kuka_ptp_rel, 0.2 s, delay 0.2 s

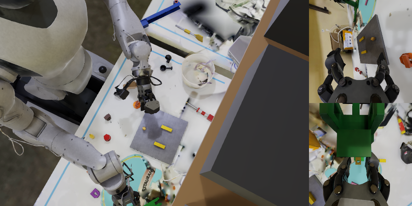R joints -79 -86 93 -101 -95 33 59, 475 -367 95, 58 -40 -71, -57 -82 0, 42. L joints 87 -63 -52 -104 149 -19 10, 354 0 99, 53 -74 -42, -49 13 -86, 101. Camera 508 -254 1199, -13 26 -96, 90 44 0

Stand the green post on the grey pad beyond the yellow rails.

R: PTP_REL {A1 0.44, A2 0.06, A3 0.21, A4 1.00, A5 0.40, A6 -0.19, A7 -0.62}
R: GRIP(41.5)
L: GRIP(99.9)
